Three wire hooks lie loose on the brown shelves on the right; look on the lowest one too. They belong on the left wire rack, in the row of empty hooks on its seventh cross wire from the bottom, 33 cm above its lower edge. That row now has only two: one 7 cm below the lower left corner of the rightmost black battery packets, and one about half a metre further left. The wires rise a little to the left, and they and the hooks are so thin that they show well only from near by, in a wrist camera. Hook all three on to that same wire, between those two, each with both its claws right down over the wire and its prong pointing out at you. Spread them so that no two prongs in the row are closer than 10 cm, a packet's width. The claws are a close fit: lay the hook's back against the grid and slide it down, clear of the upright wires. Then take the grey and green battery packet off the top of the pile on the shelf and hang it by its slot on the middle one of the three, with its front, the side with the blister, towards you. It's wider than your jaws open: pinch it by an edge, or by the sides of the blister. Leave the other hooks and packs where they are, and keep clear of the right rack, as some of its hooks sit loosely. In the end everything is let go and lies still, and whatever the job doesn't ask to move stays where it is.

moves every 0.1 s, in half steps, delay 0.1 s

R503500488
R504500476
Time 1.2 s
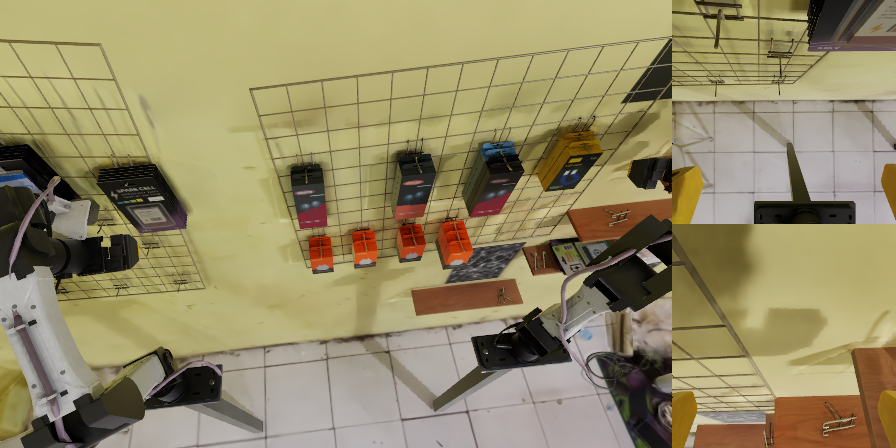C558 R665663388491554583600503509094 L390663336497589546599497513094

R512506447
R520510425
R540540423504498496500
R557570434509494493500
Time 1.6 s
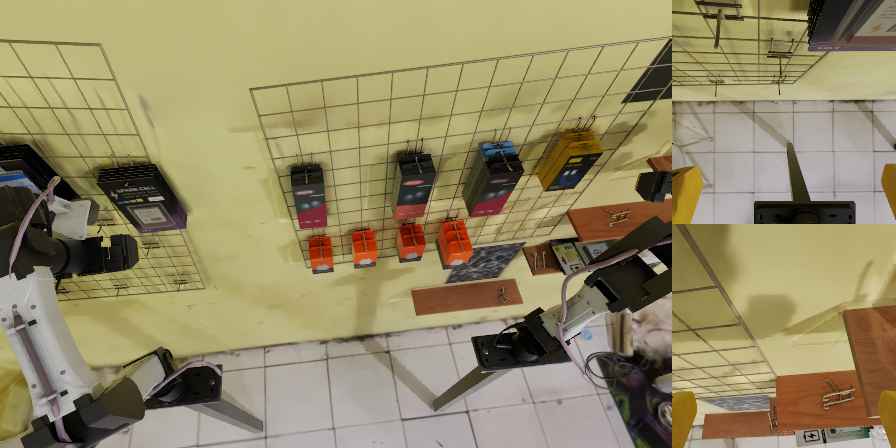C558 R670667376493556582600506505094 L390663336497589546599497513094

R565604459512488497500
R568624481516482499500
R560628504522476498500
R553624516526472496500
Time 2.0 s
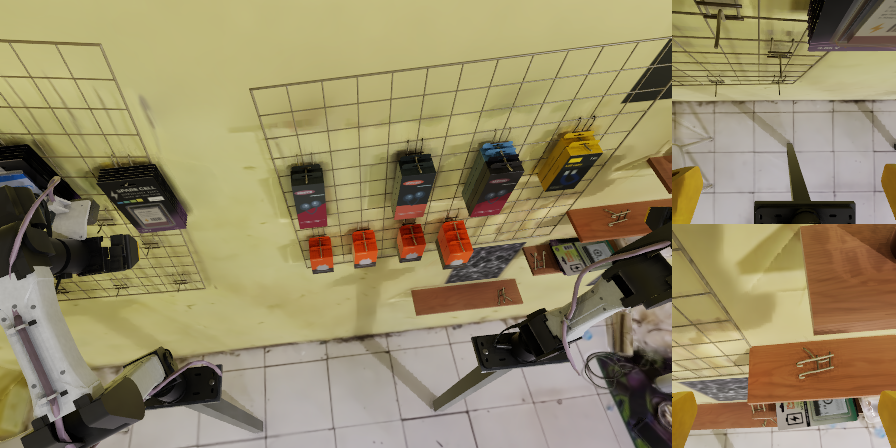C558 R681688371488554584599508509094 L390663336497589546599497513094

R546622527533470494500
R548620536537468493500
R537590545535474491500
R532556553533478486500
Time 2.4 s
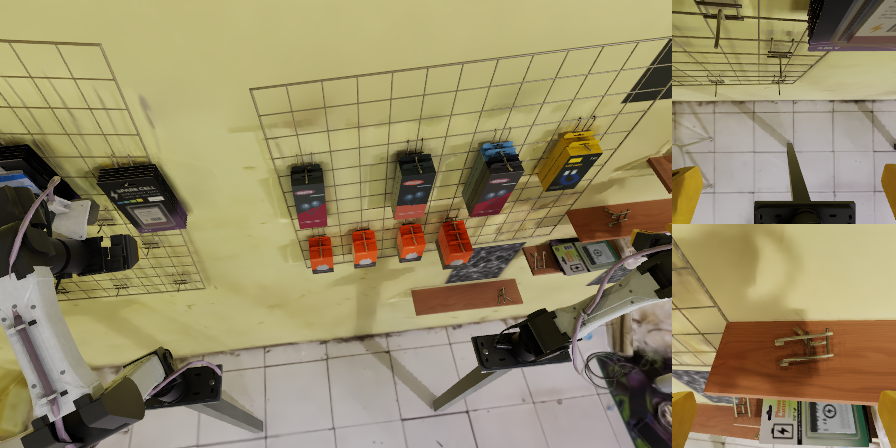C558 R687714375473543586596512524094 L390663336497589546599497513094

R518512553525486484500
R508492557521492486500
R499484544515496493500
R490486527510498505500
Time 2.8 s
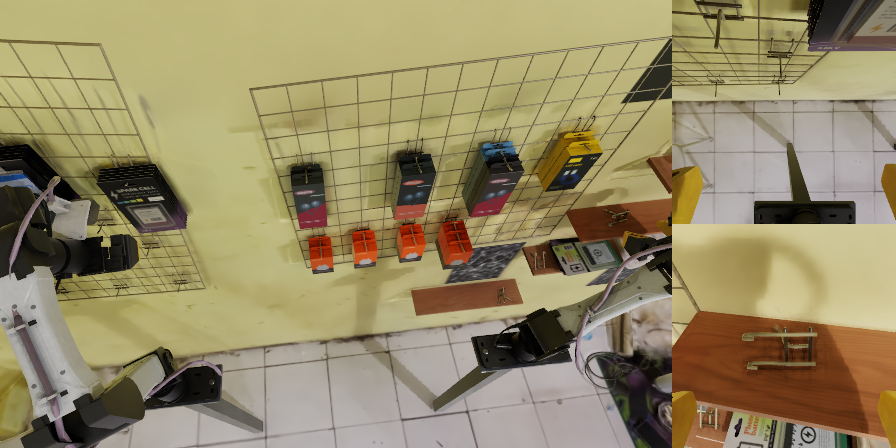C558 R690718382472538588595500530094 L390663336497589546599497513094

R489488515506500506500
R493486512506500504500
R493486510506500504500
R493484510506498502500
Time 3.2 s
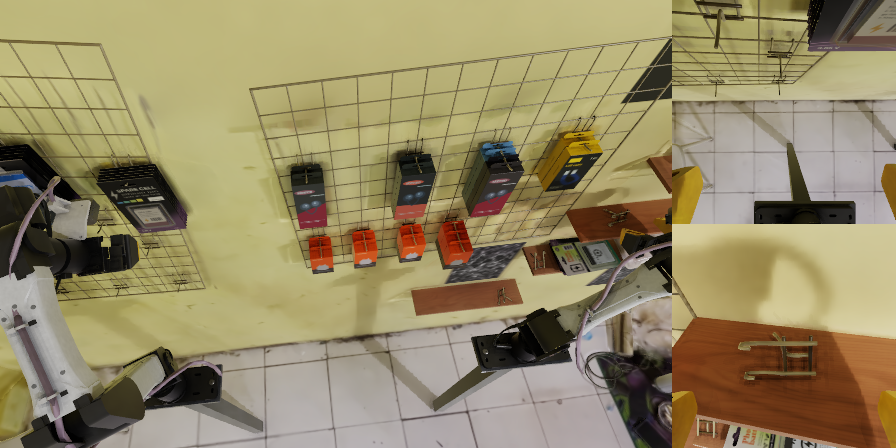C558 R689719382471538588595503530094 L390663336497589546599497513094

R493484510506498500500
R495484510506498500500
R495484508
R498486504
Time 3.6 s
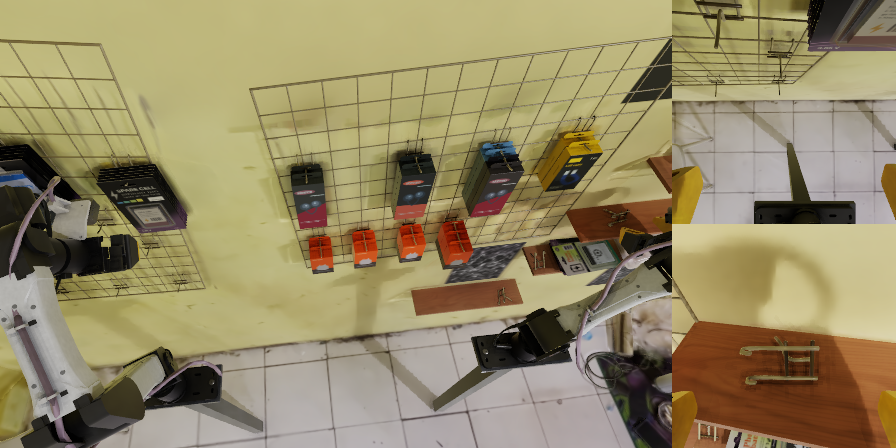C558 R689718383471536588595503530094 L390663336497589546599497513094

R500488502
R502492500
R502492500
R502492500
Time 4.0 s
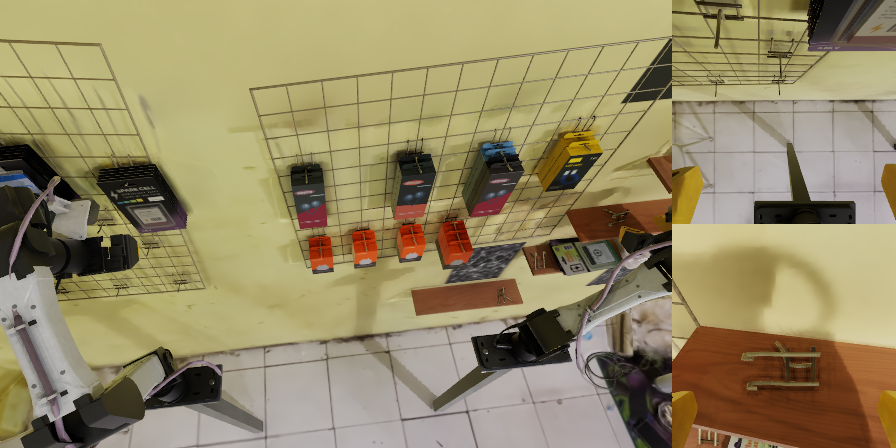C558 R689717384470535589595503531094 L390663336497589546599497513094

R502494500
R502494500
R502494500
R502496500
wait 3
R500502504
R495506510
R493506512500502500500
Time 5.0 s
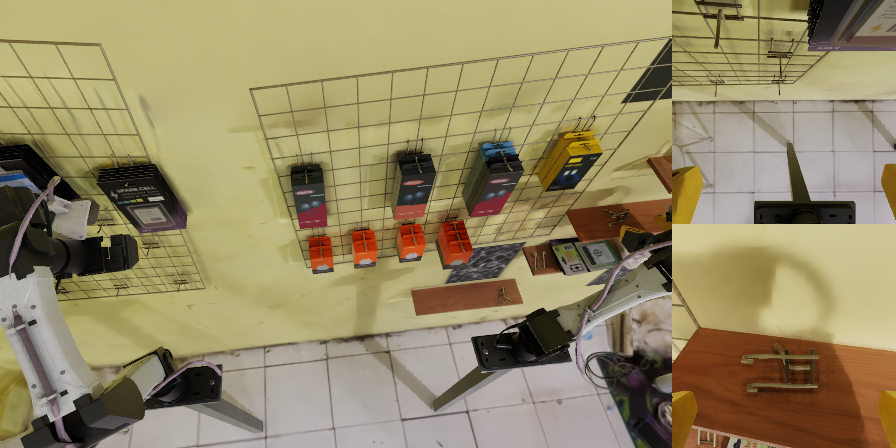C558 R689717384471535589595501531094 L390663336497589546599497513094

R487510511
R485516509498502506500
R485518507498502506500
R485518507498502506500
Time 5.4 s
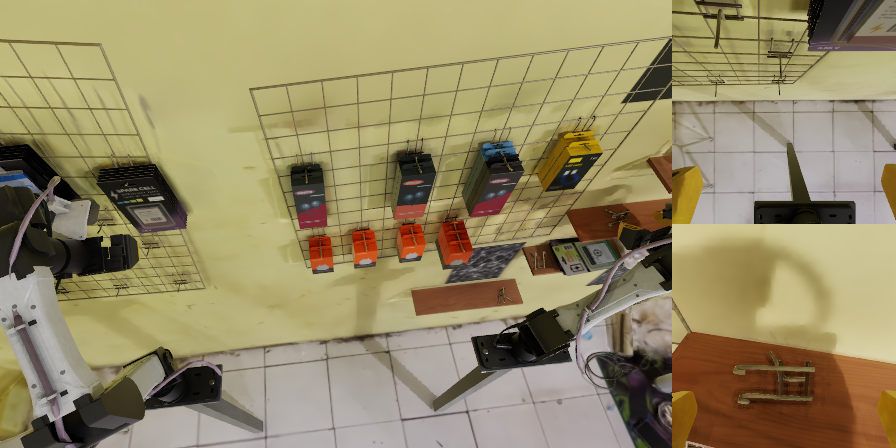C558 R689717387472535590595498530094 L390663336497589546599497513094

R485518509498502506500
R487516507498502506500
R485516507497502508500
R485518509497502508500
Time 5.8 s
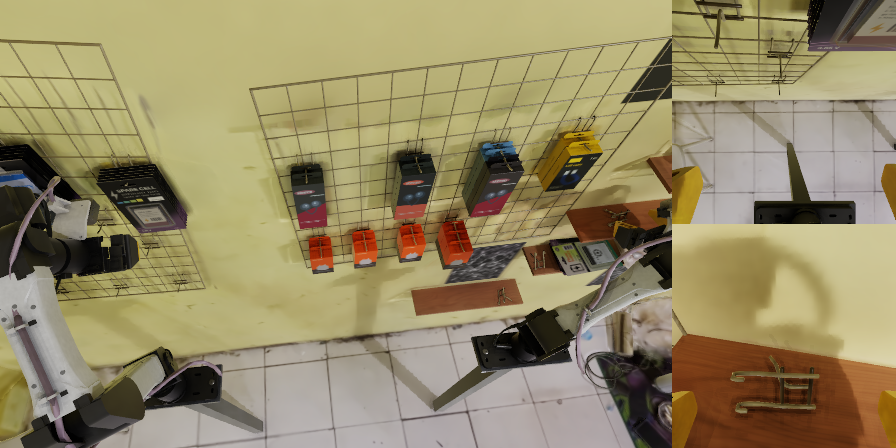C558 R688718389473534590595497530094 L390663336497589546599497513094

R485516507498502506500
R485516509496502506500
R487516509496502506500
R489516507496502506500
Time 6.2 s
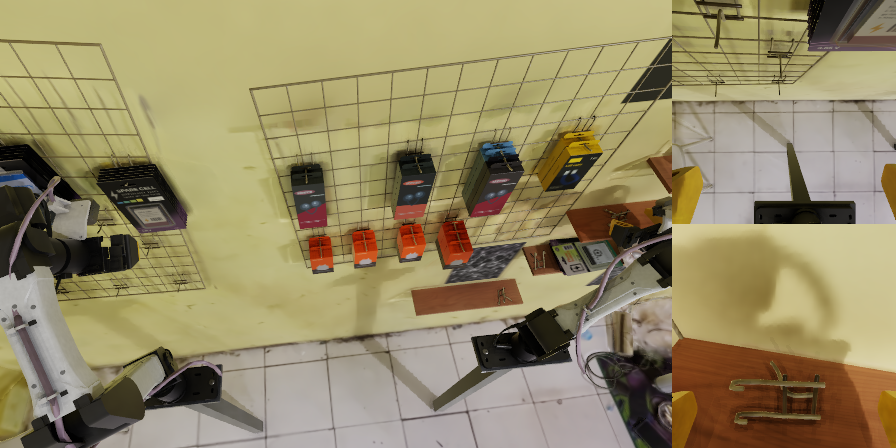C558 R686719391473533590595496530094 L390663336497589546599497513094

R487520507495502508500
R487520509496502506500
R487520507496502506500
R487520507494502506500
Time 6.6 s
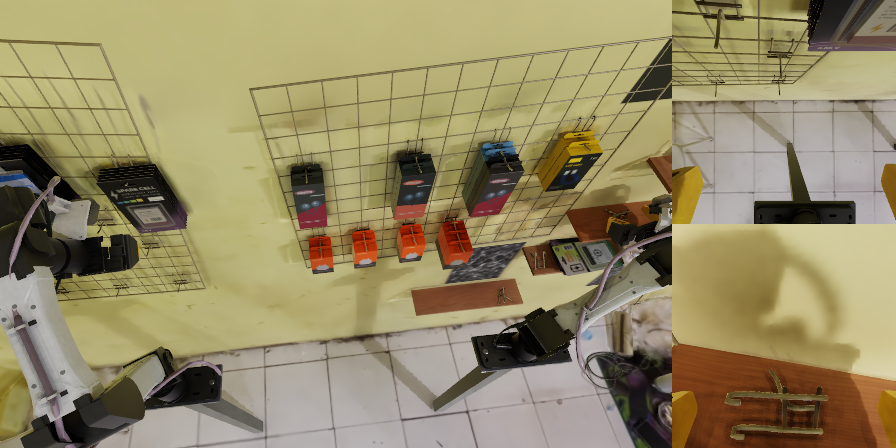C558 R685720393473533590595496530094 L390663336497589546599497513094

R489520507494502506500
R491520507494502506500
R492520505496502506489
R492522503494502506489
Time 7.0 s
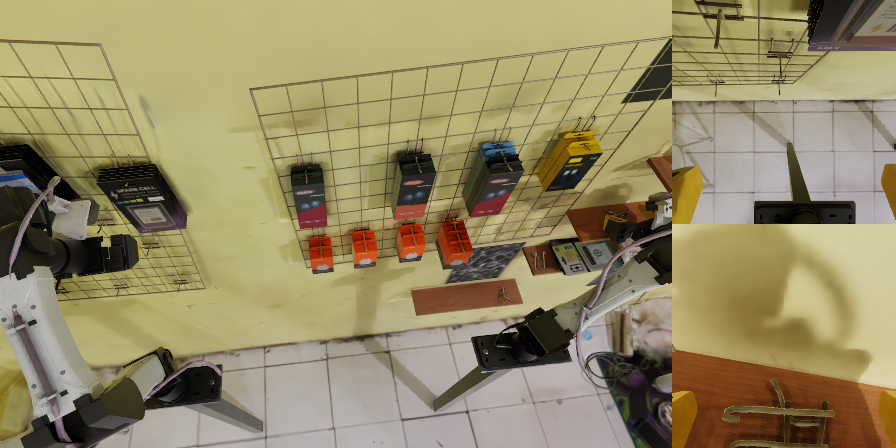C558 R685720395472533590595496530088 L390663336497589546599497513094

R492522499494502506495
R494522498494502504500
R494522498494502504500
R494522496494502504500
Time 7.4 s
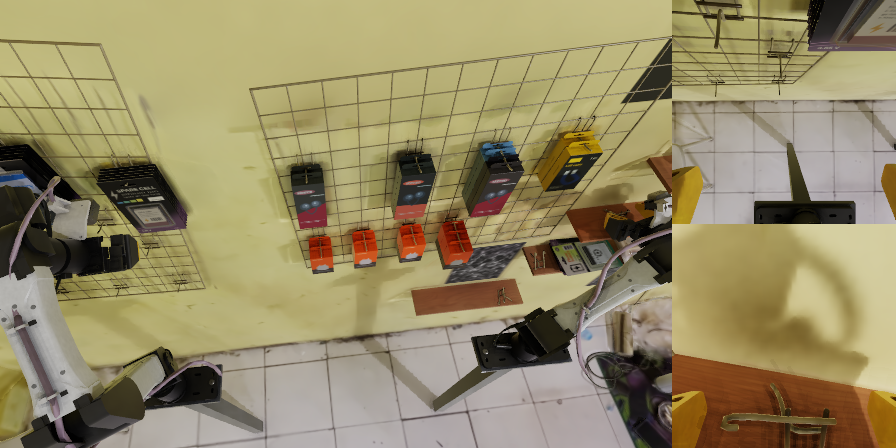C558 R685720395472533590595497530083 L390663336497589546599497513094

R494522496496502504500
R496518496
R498512498
R500510498
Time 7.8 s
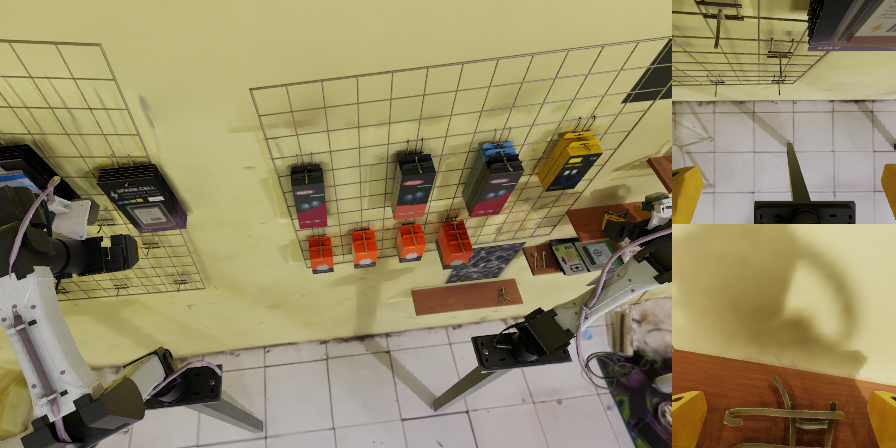C558 R684722395473534590596498530083 L390663336497589546599497513094

R500508500
R500506500
R500506500
R498506500
R498506500
R498506500
R500506500
R500506500
R500504500
R500504500
R500504500
hold
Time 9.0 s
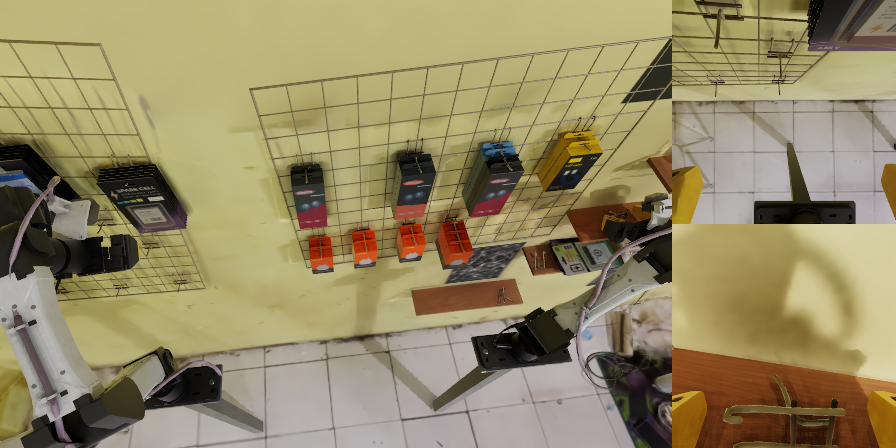C558 R684723395473534590596499529083 L390663336497589546599497513094

hold
hold
hold
hold
R500498500500500500460 L500500500500500500460
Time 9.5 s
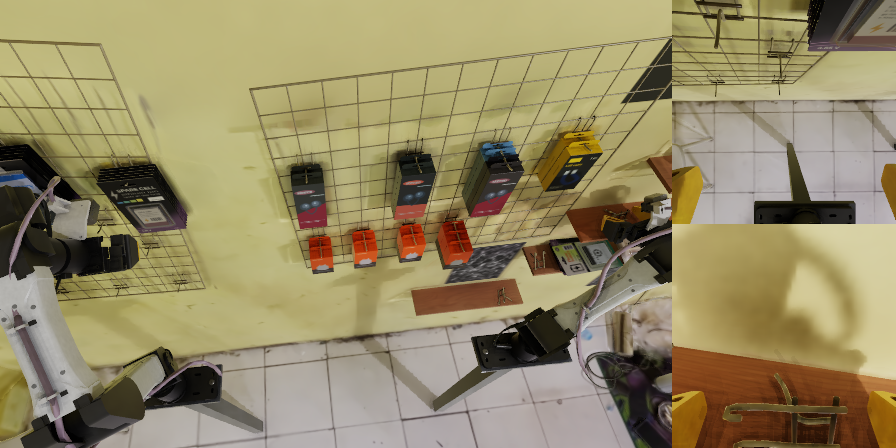C558 R684723395473534590596499529083 L390663336497589546599497513094

R500498500500500500460 L500500500500500500460
R500498500500500500460 L500500500500500500473
R500498500500500500460 L500500500500500500491
R500498500500500500460 L500500500500500500495
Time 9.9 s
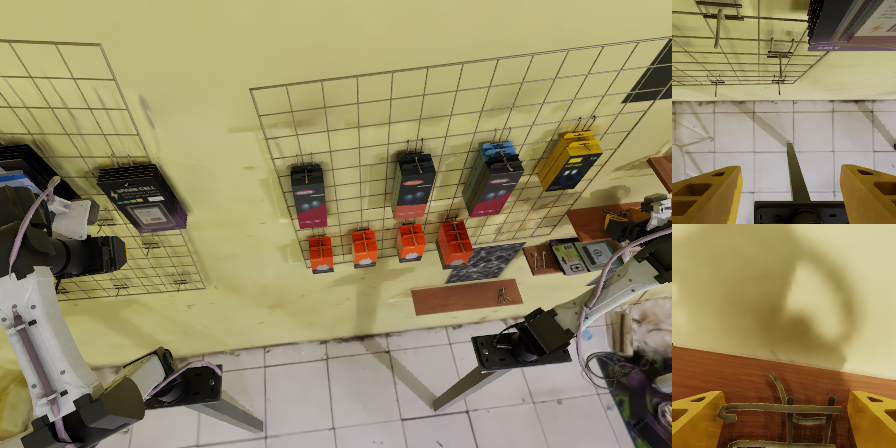C558 R684723395473534590596499529063 L390663336497589546599497513046

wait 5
R500492500
R500484500
R506476478 L506500502502502498500
R509468457 L514502503504506498500
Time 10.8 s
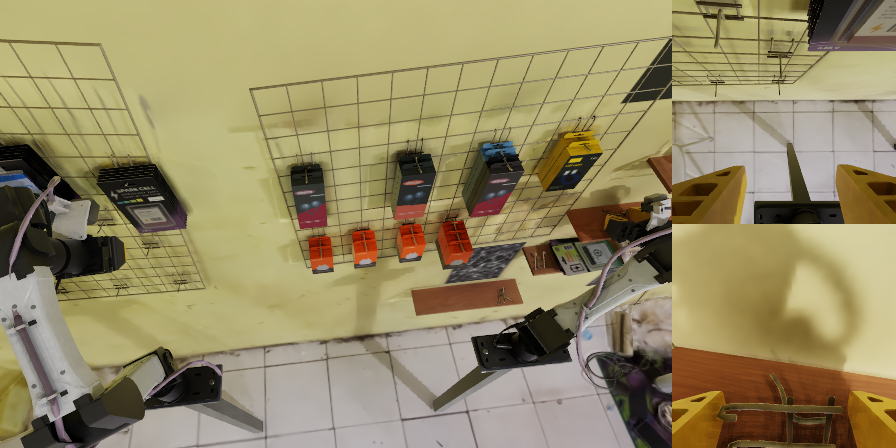C558 R683723394471534589595503530063 L390663336497589546599497513046

R501478410496506502490 L528506506506512494500
R498488369490514503490 L539508511509516491500
R473502354485520507490 L561508513515524485500
R442514355481522513490 L575508512519530481500
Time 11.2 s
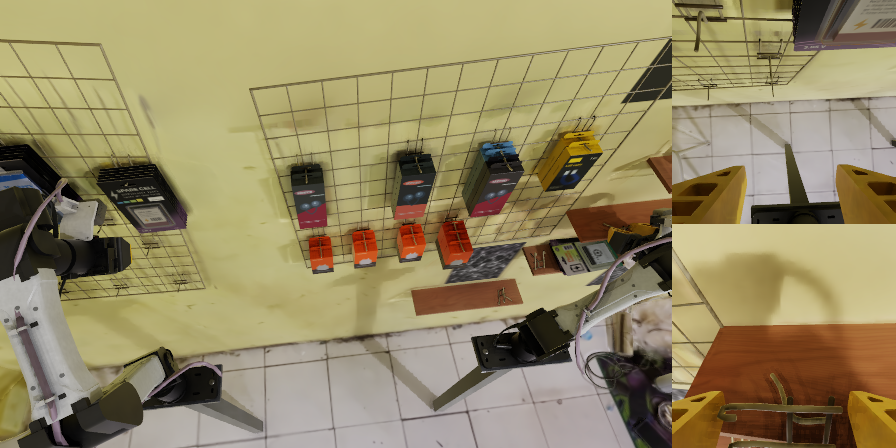C558 R679723377472536589595520522063 L394665338502588548600495505046

R411514373480520521490 L586510506520534475500
R396514382478520526490 L590508505520536473500
R381504403480516531490 L592508503520536473500
R370496420480512533490 L592506501518536473500
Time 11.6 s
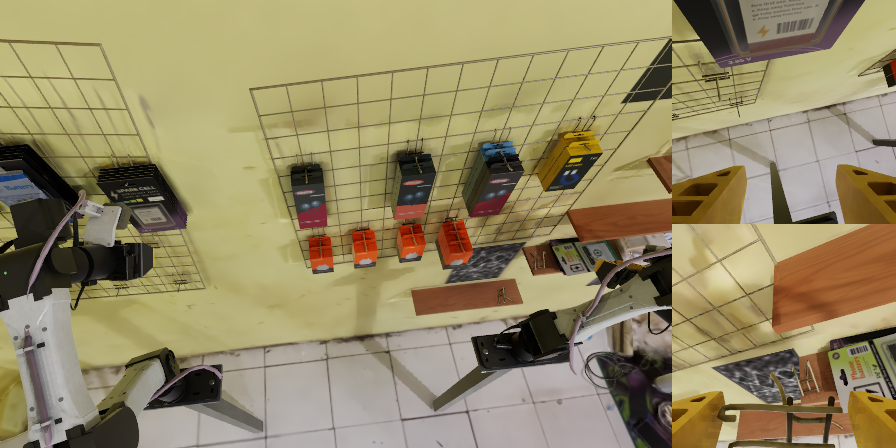C558 R660726357474540588589545507063 L406667339519581555598487485046

R357482451476502532490 L588506496516536471500
R350474471472496532490 L587504494516536471500
R348466491464484527490 L585506492514538471500
R343464505458476525490 L587504488514540471500
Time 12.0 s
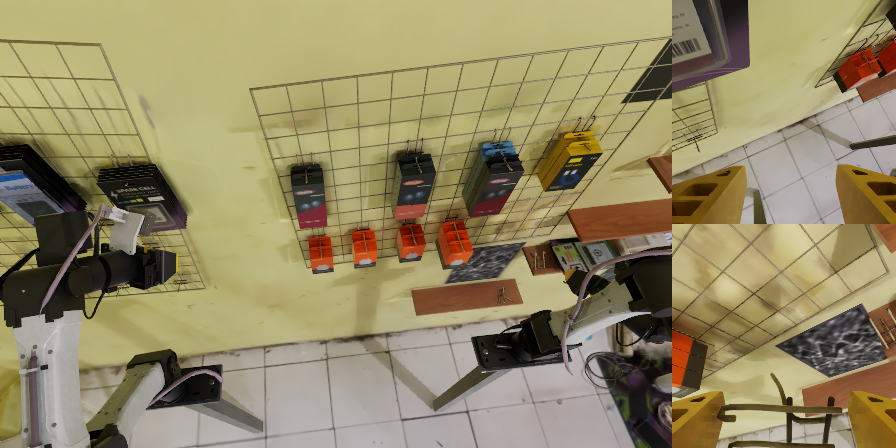C558 R635721351463545582578563501063 L419668339539572558591479465046

R345460509453466515490 L585502486514540473500
R345458505449466506490 L586502482512540473500
R354458495454468497490 L584504478510540473500
R359458488458474493490 L584506476510540475500
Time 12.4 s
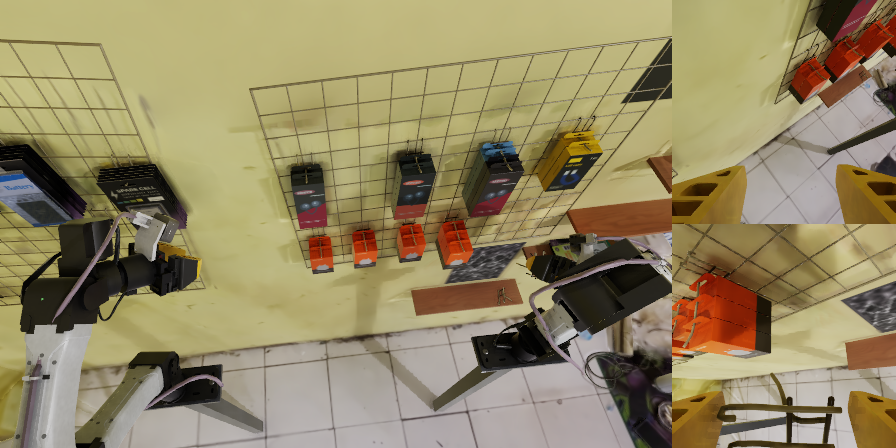C558 R608712354444560558578562510063 L432669338558561554579474444046

R367462476468480498490 L586506474510540475500
R374464471476486502490 L586506470508540477500
R380464469483488513490 L587508468506538476500
R380462469486488521490 L589508466506536478500
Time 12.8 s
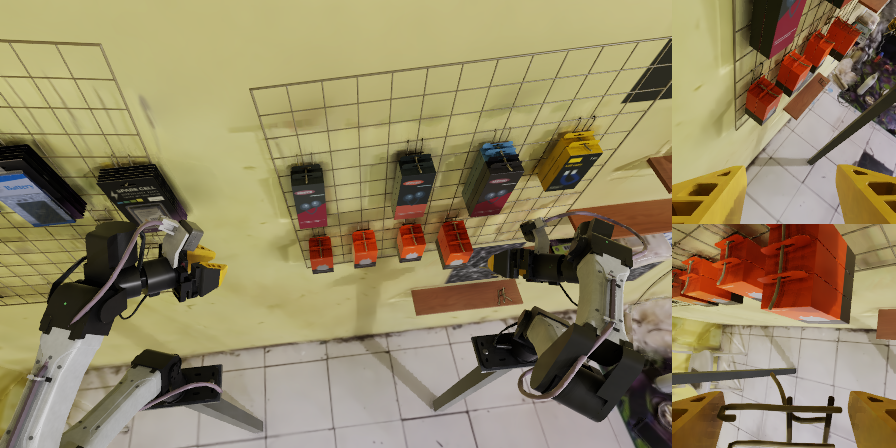C558 R584704350436566540577559526063 L446670336575549544561473425046

R373464461479482537490 L583508464504536478500
R365466454473476546490 L575508465501536480500
R362464444460472549490 L564506469501536482500
R359458431452468547490 L562506470503538482500
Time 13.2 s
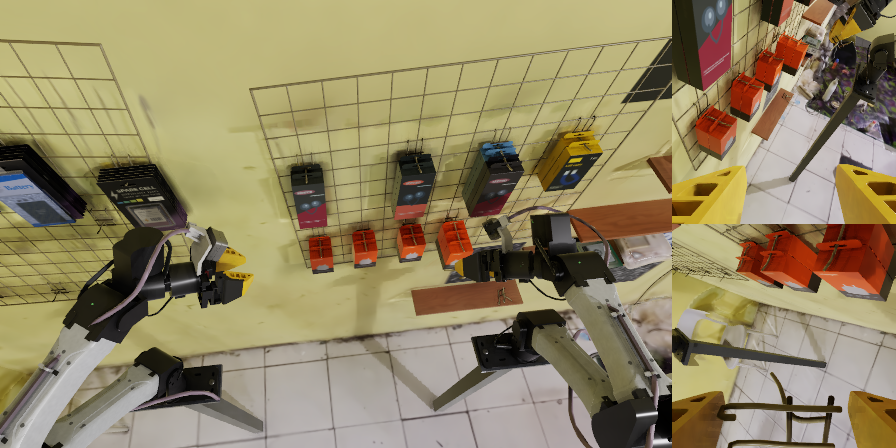C558 R560696345417552523556571542063 L459670332588537531542474413046

R359456431443474540490 L556508472503542484500
R360460438436482529490 L552510470505544486500
R363466458432502519490 L549510467507546484500
R361468478433518513490 L547508465511548485500
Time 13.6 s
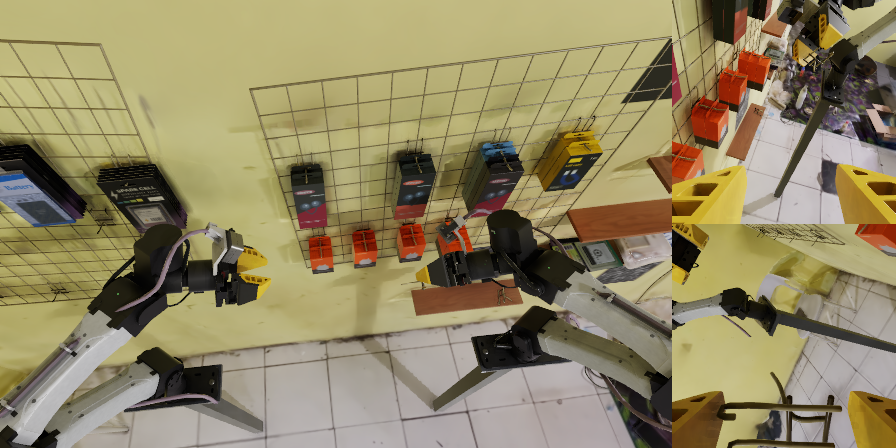C558 R534686333406532493527589537063 L469670331595528515522475406046

R358462496433534515490 L551512464511544487500
R355450507434542519490 L557516462511542489500
R373444509440544522490 L551518468507530492500
R393440506446542524490 L544518475502518496500
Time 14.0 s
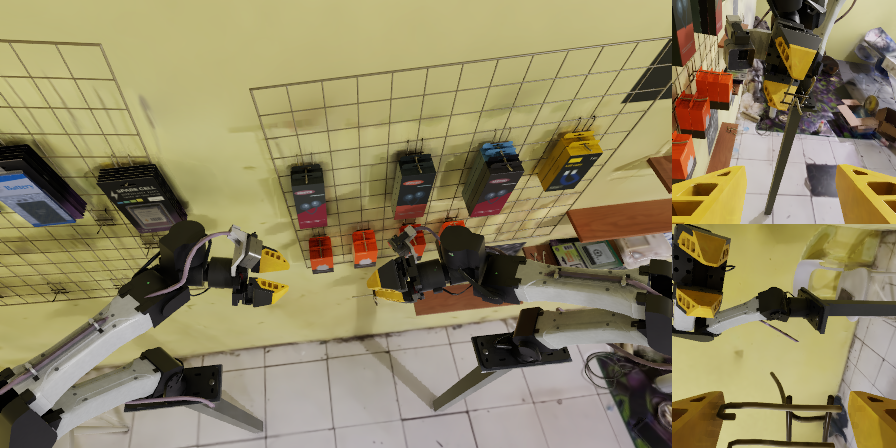C558 R510683327403522491522597506063 L478673328598521497502480402046

R425450509456536521490 L531510482500510498500
R447456512465530517490 L525510490
R467458516477524516490 L516510497
R475456514487518515490 L512508499
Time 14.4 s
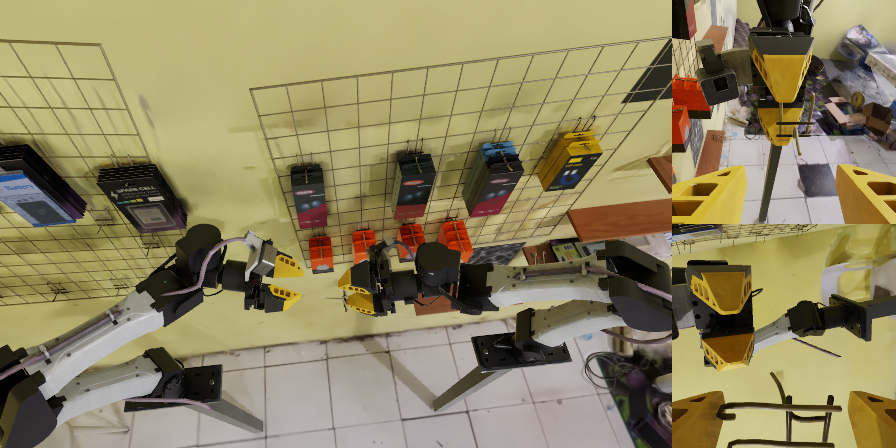C558 R500681324401516498516597484063 L483674326598520492496481402046

R485460515493514514490 L506506500
R489462515497512512490 L504504500
R493462516501510510490 L502504500
R493464514501508510490 L502504498
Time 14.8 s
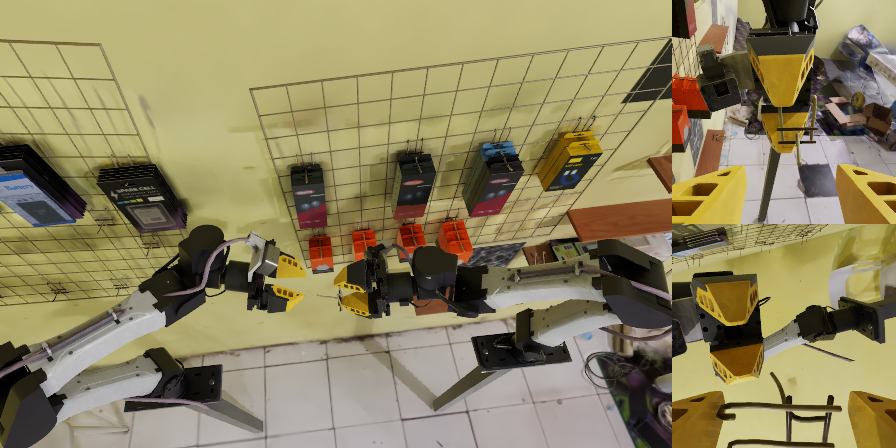C558 R499681325401515500514597480063 L483674326598520493497481402046

R493462512503508510490 L502504498
R493464512503506510490 L502504498
R495470510503506508490 L500504500
R498480506502504506490
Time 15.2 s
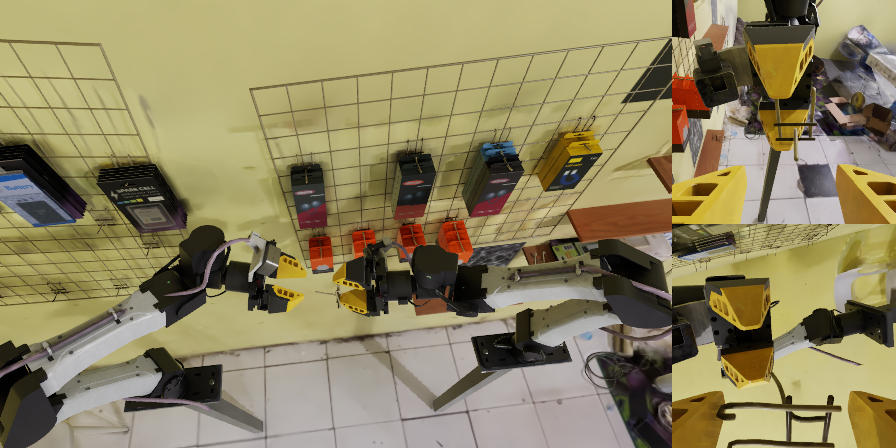C558 R498677326401512503511597480063 L484674326598520493497480402046

R500488504
R500492500
R500494500
R502496498
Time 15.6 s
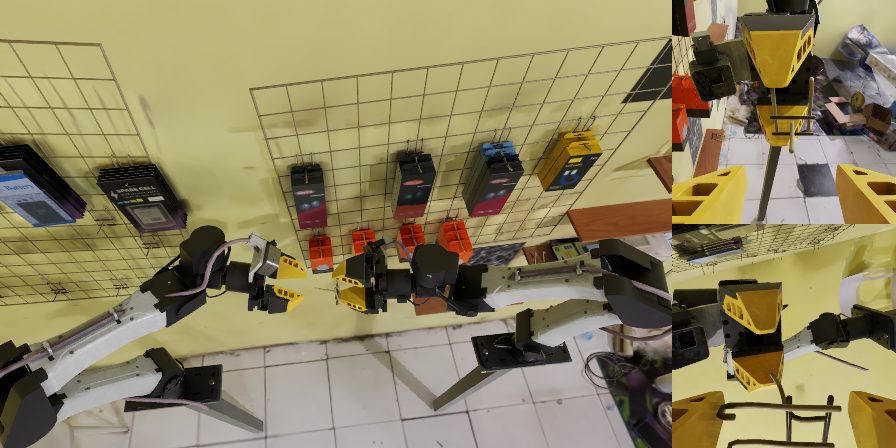C558 R498677327401511504510598480063 L484674326598520493497480402046

R502496498
R502496498
hold
hold
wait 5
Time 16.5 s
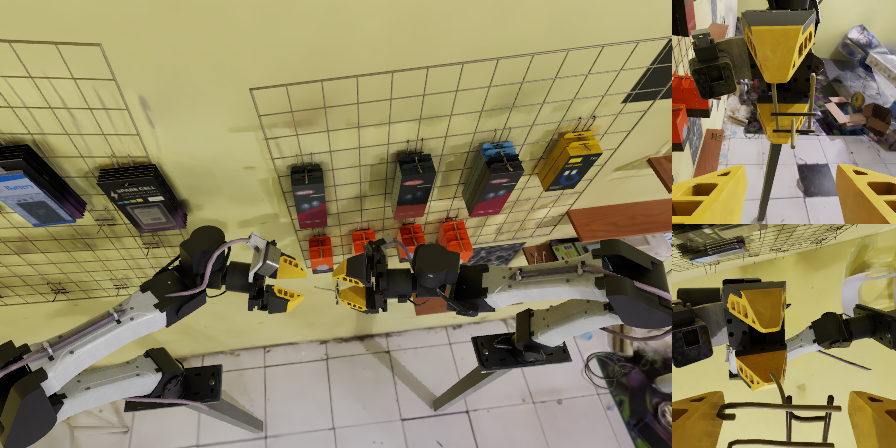C558 R498676326401510504509598481063 L484674325598520493497480402046

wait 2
L506500498
L512500497
L512502497500502500500
L514502499
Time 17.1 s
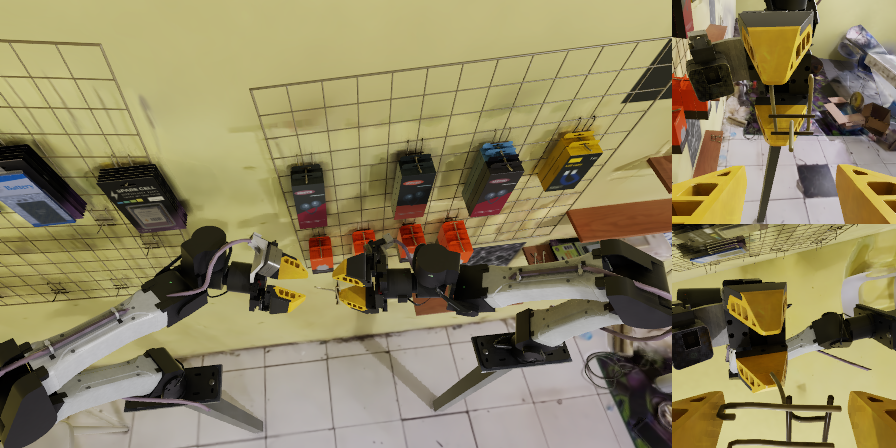C558 R498676326401510504509598481063 L485674325598520492496480402046

L516500501500500498500
L514500501
L514502501498500500500
L516504501
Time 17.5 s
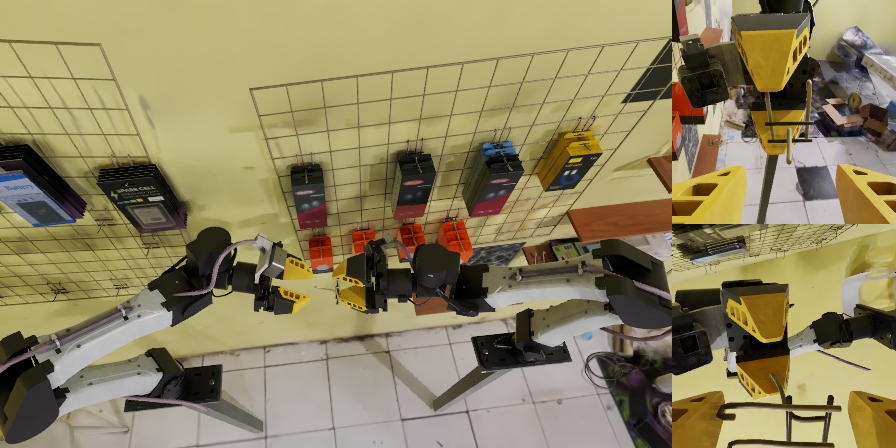C558 R498676326401510504509598481063 L487674325598519491494481402046

L514502501
L514498503
L516496503500500498500
L516494503
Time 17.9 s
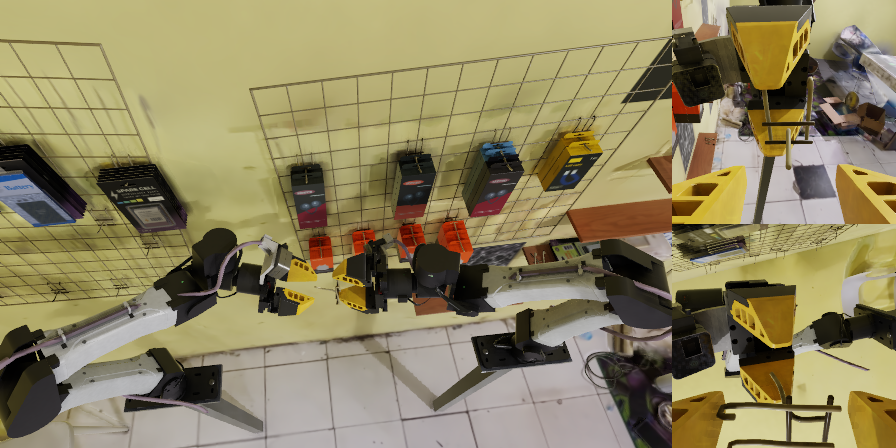C558 R498676326401510504509598481063 L489676324598519489493480402046

L516494503
L518492501
L516490503
L518488503502498498490
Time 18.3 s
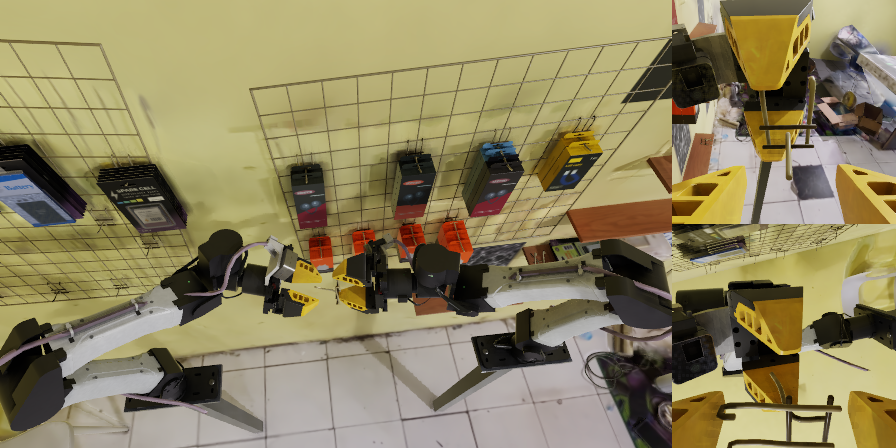C558 R498676326401510504509598481063 L491677324597520488492479403046

L520486505502498498490
L518484505502498496495
L516480507504498496487
L514478505504498496487
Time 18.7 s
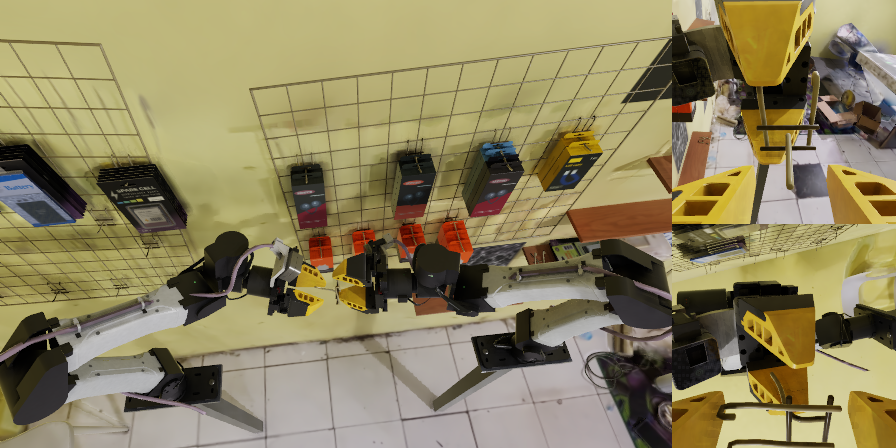C558 R498676326401510504509598481063 L493678323597520488492479403030

L514478505504498496494
L512476507504498496500
L509474509504496494500
L507474509504498494500
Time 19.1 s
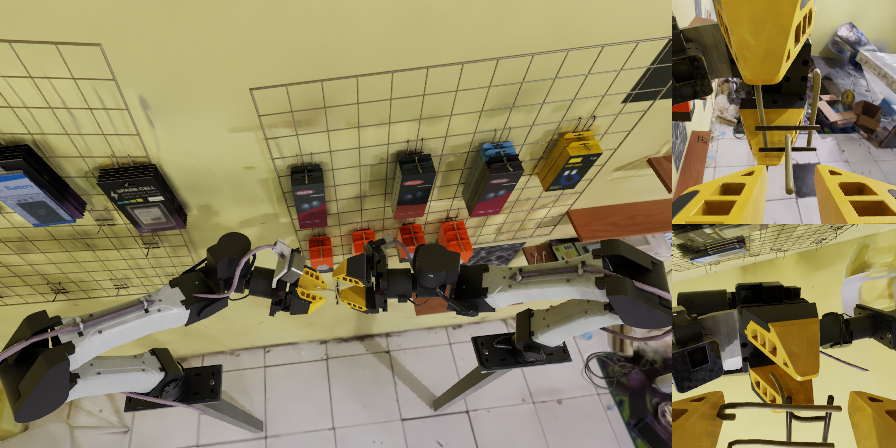C558 R498676326401510504509598481063 L494679323597520488492478403024

L508474507504498496500
L508476507
L506482504
L504492502
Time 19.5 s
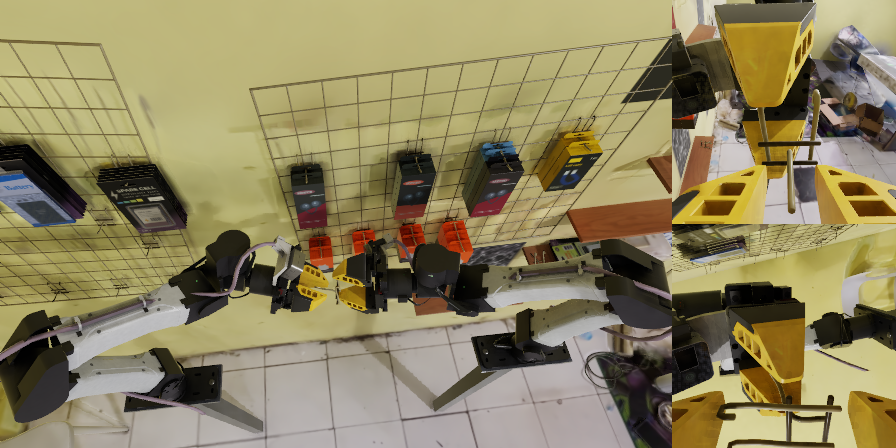C558 R498676326401510504509598481063 L494676324598519489493480402024

hold
hold
hold
hold
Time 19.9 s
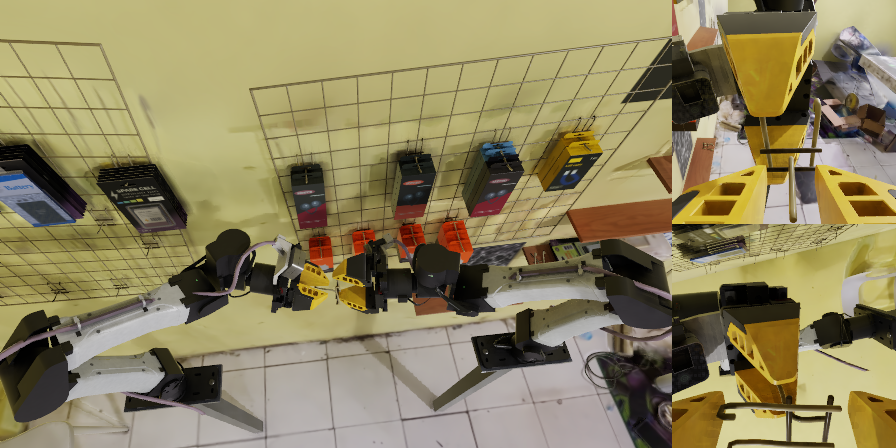C558 R498676326401510504509598481063 L495676324598519489493480402024

hold
L500500500500500500476
L500500500500500500476
L500500500500500500493
hold
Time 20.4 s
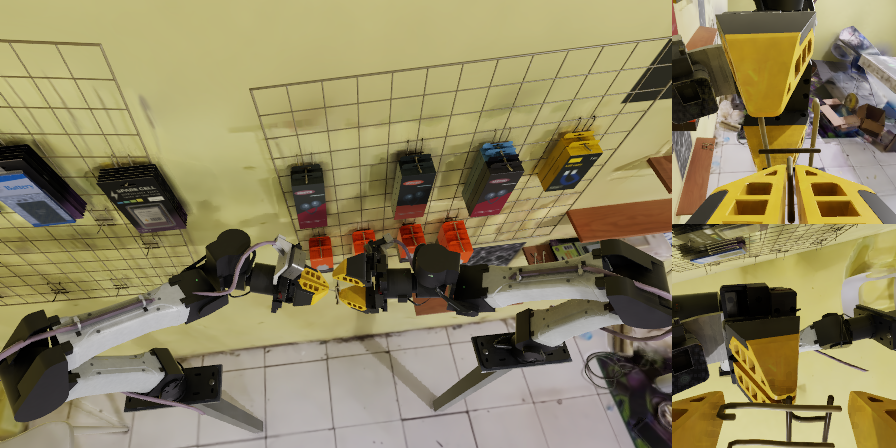C558 R498676327401510504509598481063 L495676324598519489493480402003

hold
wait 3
R500502500500500500514
R500502500500500500514
R500502500500500500512
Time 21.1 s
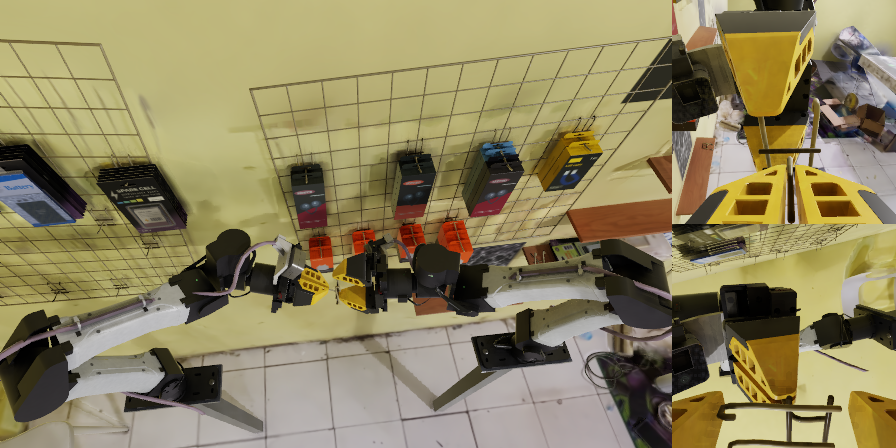C558 R498676327401510504509598480075 L495676324598519489493480402003

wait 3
R510500501
R518498499
R544500501502500498500
R562506507504500494500
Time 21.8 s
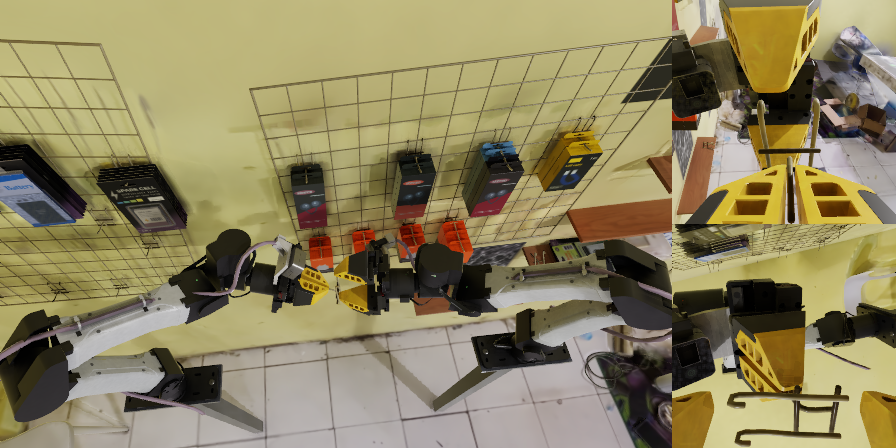C558 R500674326400509504508598481076 L495676324598519489493480402003

R586520524517500485500 L488496501
R601530544532500476500 L476494504
R611540544542498471500 L443496510502498500497
R612540532550490472500 L414494518504494500497
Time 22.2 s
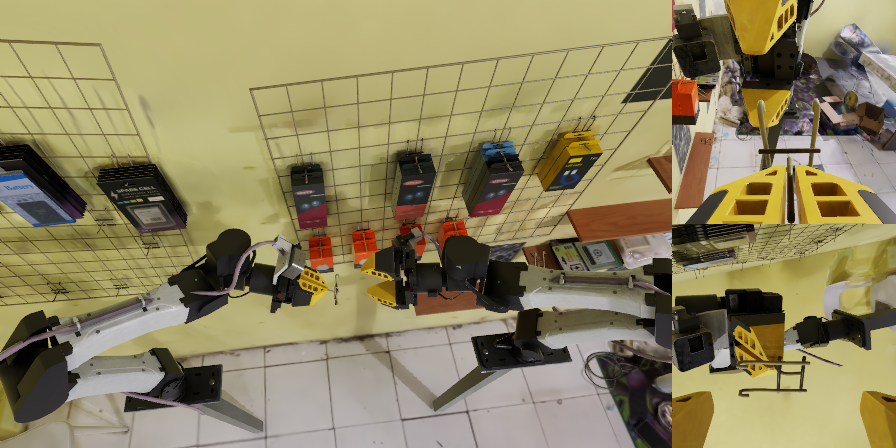C558 R517678331403522507521597488076 L492676326597521490495478403003

R611544524550486472500 L382510519506488502497
R609548520550486472500 L362534516503486508497
R607552522548490469500 L354552517505478510497
R604554526548494469500 L356552518511474509497
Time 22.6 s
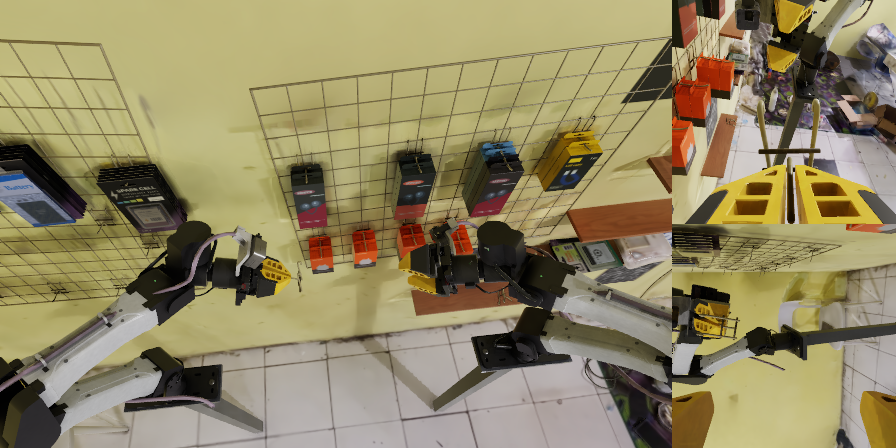C558 R537686336408538512539592506076 L469679332596527506513475404003

R602554534545502467495 L360554518515466513497
R602556538543506465495 L364556522517462517497
R603558540537512461494 L364556518518458525497
R605556540535514456500 L362554516520454532497
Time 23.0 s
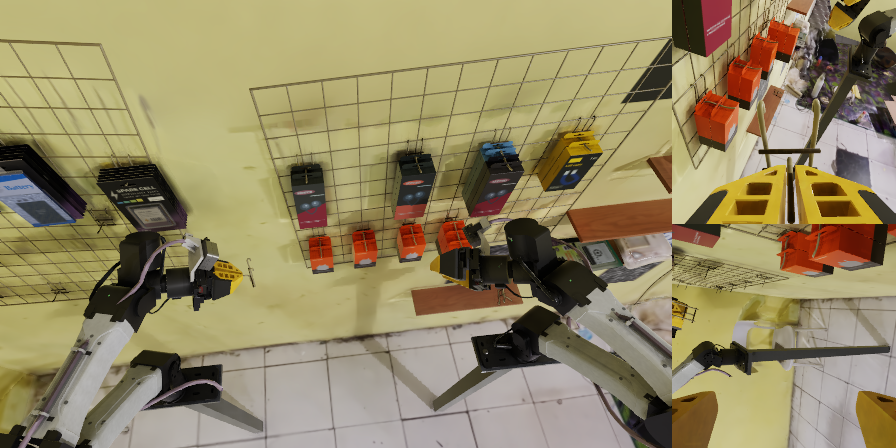C558 R556695343419551528557581516069 L443688336587539532543474414003

R608554536530516452495 L360538516521456536497
R612552532526518450500 L356526519521456540497
R616550531522518447500 L350520517519462542497
R618548529518516445500 L347522509513466541497
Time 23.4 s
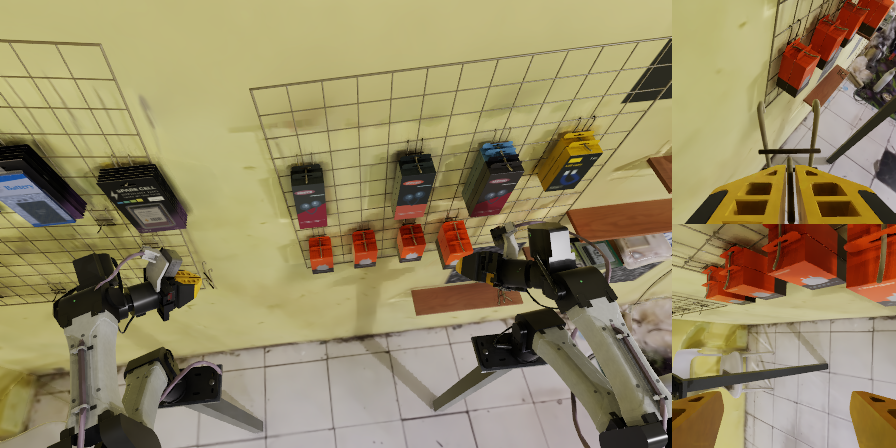C558 R575705347439567543576564509065 L418694338564552556573480435003

R618552529512510447500 L344516501511474537497
R618560529504506450500 L344510495510476533497
R614570530501502460500 L344502493510478529497
R606578530501496466500 L348494493510478525497
